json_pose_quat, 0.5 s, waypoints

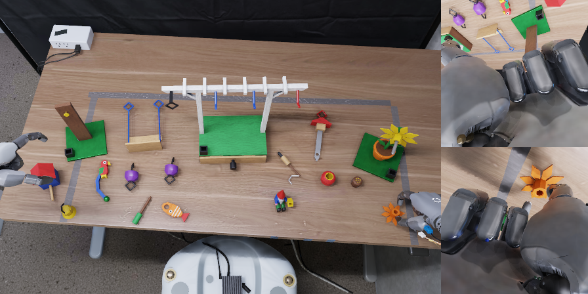R 374 -479 39, 5 16 -99, -96 29 0, 35, tips -48 -143 236, -44 -185 236, -20 -146 137, 1 -146 132, 19 -154 122. L 370 471 279, 16 -51 -85, 93 37 -5, 96, tips -48 118 233, -51 231 232, -8 146 136, 12 148 131, 31 153 121. Camera 26 25 1133, 43 2 -90, 5 -100 0
{"right": {"position": [0.374, -0.479, 0.039], "rotation": [0.068, -0.596, 0.799, 0.048], "gripper": 0.035, "thumb": [-0.048, -0.143, 0.236], "index": [-0.044, -0.185, 0.236], "middle": [-0.020, -0.146, 0.137], "ring": [0.001, -0.146, 0.132], "little": [0.019, -0.154, 0.122]}, "left": {"position": [0.370, 0.471, 0.279], "rotation": [0.214, 0.535, 0.799, -0.173], "gripper": 0.096, "thumb": [-0.048, 0.118, 0.233], "index": [-0.051, 0.231, 0.232], "middle": [-0.008, 0.146, 0.136], "ring": [0.012, 0.148, 0.131], "little": [0.031, 0.153, 0.121]}}

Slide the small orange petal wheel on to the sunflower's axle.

{"right": {"position": [0.374, -0.475, 0.015], "rotation": [0.067, -0.596, 0.799, 0.049], "gripper": 0.037, "thumb": [-0.048, -0.144, 0.236]}}
